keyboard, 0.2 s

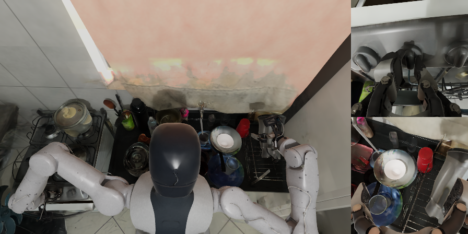R 447 891 457, -26 58 77, 94 -1 33, 121. L -693 1167 191, 0 96 29, -100 -2 6, 13. Camera 1280, -1 85 52, 100 1 0

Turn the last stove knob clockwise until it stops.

L> r15 s12 z19
